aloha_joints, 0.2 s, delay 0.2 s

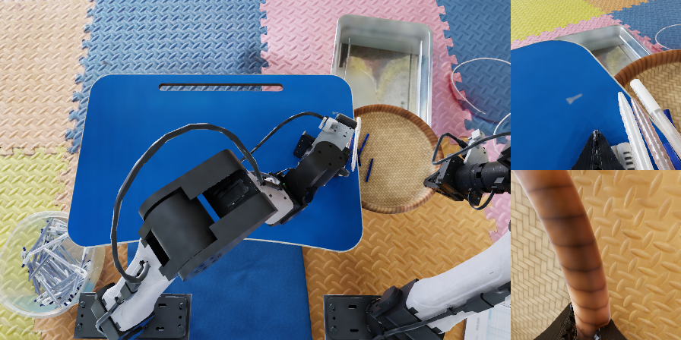R joints -40 116 61 -40 -23 -14, 273 -378 -41, 18 35 -92, -43 -81 -39, 11. L joints -53 130 59 46 -22 -7, 371 -163 12, 80 -45 -40, -51 -86 -3, 0. Camera 56 -4 722, 31 1 -95, 1 -100 -1
[-0.922, 2.268, 1.033, 0.803, -0.384, -0.126, 0.00, -0.704, 2.026, 1.065, -0.700, -0.394, -0.246, 0.11]

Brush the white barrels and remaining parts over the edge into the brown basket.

[-1.027, 2.377, 1.248, 0.563, -0.454, -0.186, 0.00, -0.704, 2.026, 1.065, -0.700, -0.394, -0.246, 0.00]
